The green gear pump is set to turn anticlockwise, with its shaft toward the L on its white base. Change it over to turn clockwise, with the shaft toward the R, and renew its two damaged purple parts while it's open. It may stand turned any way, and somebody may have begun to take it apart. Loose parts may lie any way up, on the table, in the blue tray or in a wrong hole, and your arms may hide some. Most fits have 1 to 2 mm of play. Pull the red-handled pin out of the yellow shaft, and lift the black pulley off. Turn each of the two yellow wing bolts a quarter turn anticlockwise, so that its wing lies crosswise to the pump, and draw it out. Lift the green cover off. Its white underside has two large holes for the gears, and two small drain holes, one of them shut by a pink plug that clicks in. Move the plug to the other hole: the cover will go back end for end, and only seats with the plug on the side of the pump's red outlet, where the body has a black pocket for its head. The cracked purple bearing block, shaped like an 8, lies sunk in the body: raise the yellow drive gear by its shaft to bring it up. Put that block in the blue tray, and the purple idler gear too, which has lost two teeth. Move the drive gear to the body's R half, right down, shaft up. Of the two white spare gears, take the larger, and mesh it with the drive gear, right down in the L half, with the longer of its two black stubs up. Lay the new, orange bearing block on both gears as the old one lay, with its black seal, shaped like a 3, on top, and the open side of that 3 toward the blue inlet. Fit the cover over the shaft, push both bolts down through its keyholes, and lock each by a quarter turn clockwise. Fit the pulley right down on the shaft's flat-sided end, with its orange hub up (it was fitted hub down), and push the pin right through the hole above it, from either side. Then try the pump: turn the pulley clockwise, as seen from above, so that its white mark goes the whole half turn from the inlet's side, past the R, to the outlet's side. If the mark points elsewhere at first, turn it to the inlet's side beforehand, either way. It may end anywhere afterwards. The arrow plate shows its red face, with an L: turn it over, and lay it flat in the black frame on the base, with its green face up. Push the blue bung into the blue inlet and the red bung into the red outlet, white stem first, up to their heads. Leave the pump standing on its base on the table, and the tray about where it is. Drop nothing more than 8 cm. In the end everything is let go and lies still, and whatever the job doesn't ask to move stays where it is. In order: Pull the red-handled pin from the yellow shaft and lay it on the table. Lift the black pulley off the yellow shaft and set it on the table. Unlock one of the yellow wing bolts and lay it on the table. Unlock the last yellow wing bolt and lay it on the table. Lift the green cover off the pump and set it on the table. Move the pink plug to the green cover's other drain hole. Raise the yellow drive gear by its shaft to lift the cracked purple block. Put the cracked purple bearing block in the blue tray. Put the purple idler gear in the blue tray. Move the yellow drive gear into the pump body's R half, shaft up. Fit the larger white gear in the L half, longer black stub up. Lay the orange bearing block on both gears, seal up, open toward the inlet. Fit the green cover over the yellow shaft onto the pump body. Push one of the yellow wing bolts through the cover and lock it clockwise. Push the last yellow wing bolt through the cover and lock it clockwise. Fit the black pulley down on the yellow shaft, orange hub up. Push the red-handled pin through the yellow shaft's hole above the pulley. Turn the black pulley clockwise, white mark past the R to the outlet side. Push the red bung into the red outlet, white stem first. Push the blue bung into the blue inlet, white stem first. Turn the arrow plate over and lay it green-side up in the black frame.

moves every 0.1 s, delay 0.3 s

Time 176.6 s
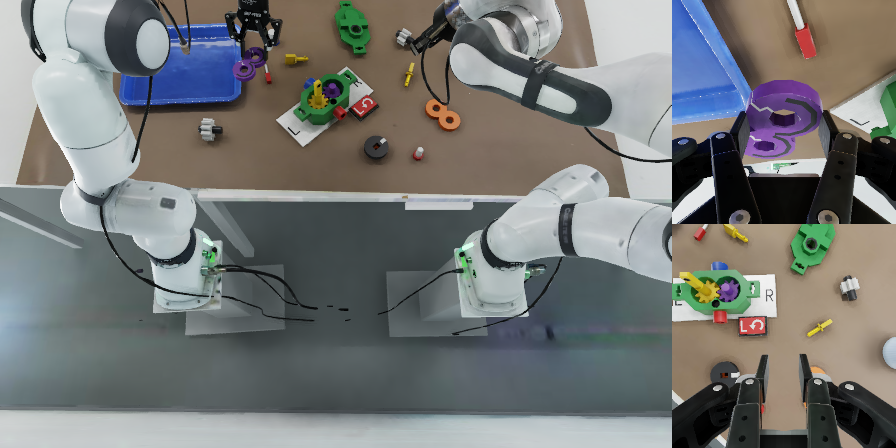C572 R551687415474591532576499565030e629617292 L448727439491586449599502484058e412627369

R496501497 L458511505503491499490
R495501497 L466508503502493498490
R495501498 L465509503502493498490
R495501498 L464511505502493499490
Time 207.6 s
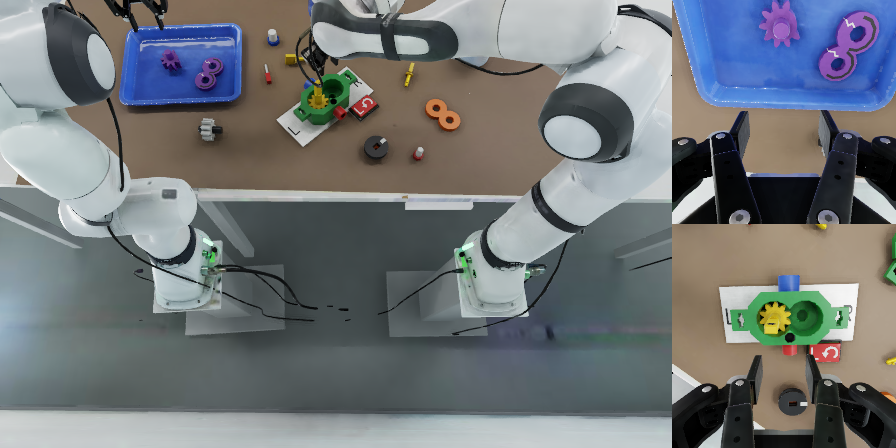C572 R498705415496600504576501566042e591613335 L391704441503597475600500510058e401613341

R487512499497500496500 L498500495
R490514499497500497500 L498500495
R492515499497499497500 L498500495
R492513499498499497500 L498500495
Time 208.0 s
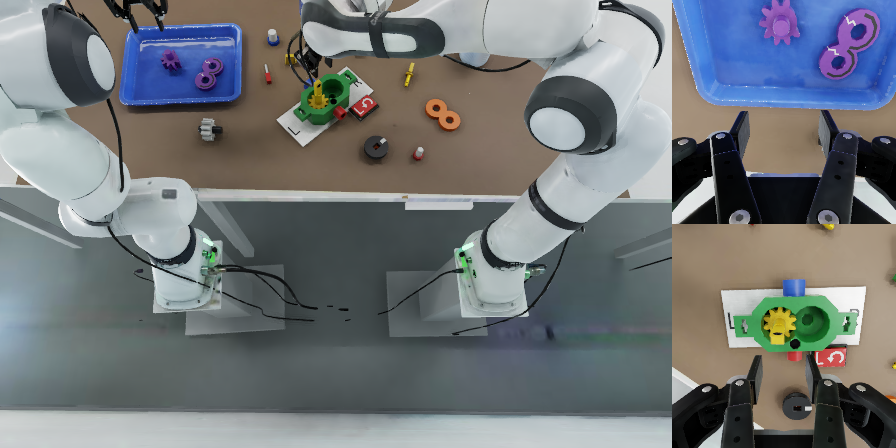C572 R495707415498600502576501565042e588614339 L392704441503597475600500510058e401613340

R492511500498499498500 L498500496
R492509500 L498500496
R492507500 L498500496
R492507500 L498501497
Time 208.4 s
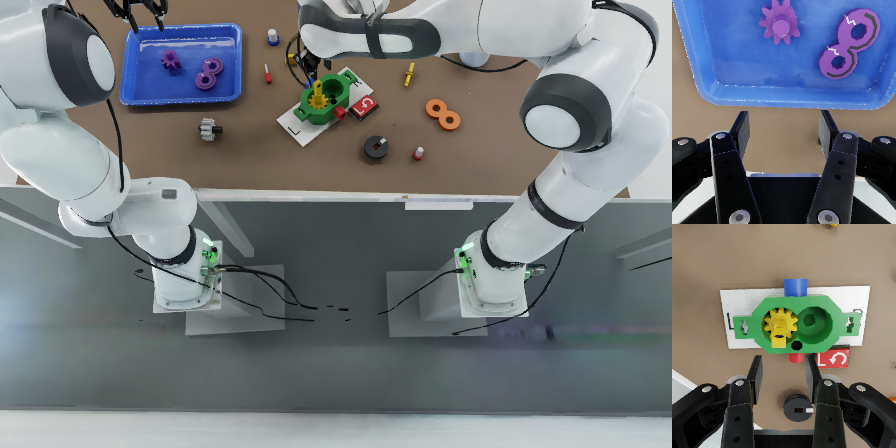C572 R495709415499600501576500565042e587615340 L392704440503597475600500510058e401613340

R492507500 L498501497
R492507500 L499501497
R492507500 L499500497
R492506500 L499500498
R494505501 L499500498
R497502501 L499500498
L498500498
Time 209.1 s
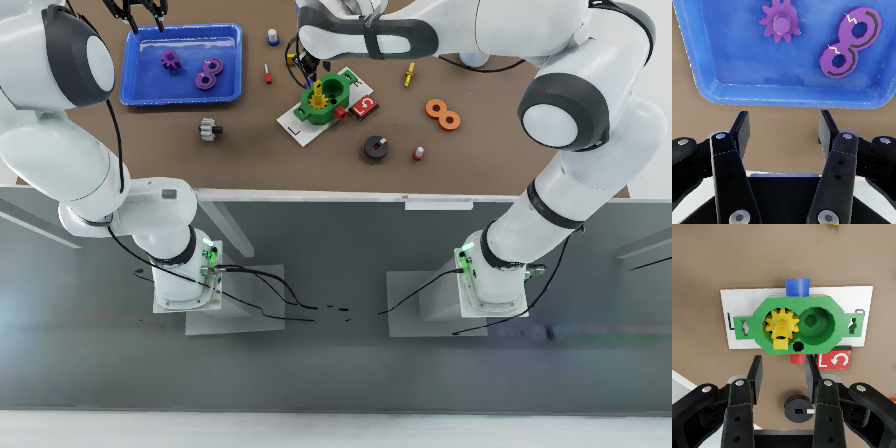C572 R494711415499600500575501566042e586615340 L391705440503597475600500510058e401613340

R503498500 L498500498
R504497500 L499500498
R505497499 L499500498
R504498500 L499500498
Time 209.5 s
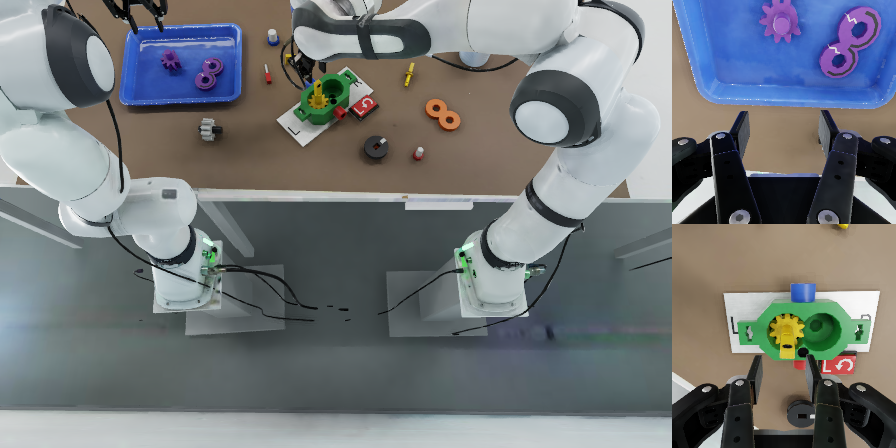C572 R492712415499600500575501566042e584616342 L391704440503597475599500510058e401613340

R504498500 L499500498
R504498500
R504498499
R504498499
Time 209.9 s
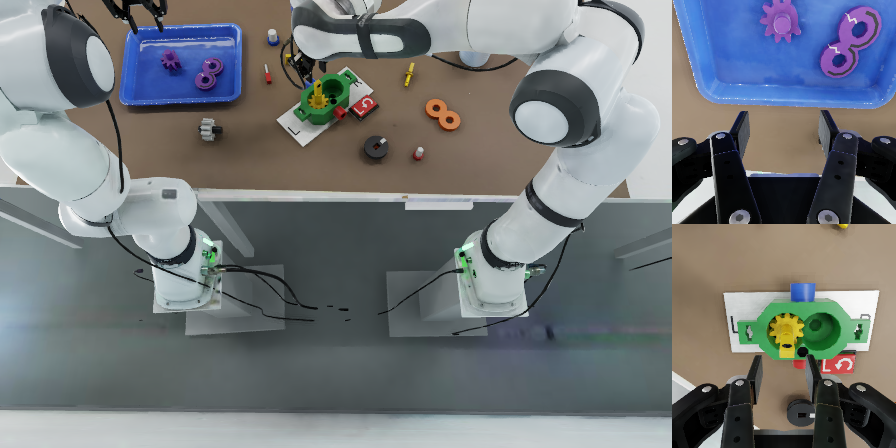C572 R492712415499600500575501566042e584616342 L391704440503597475599500510058e401613340

R503498499
R503498499
R503498499
R503498499
R503503500500502499500
R503509500
R502515500
R501520500500502500500
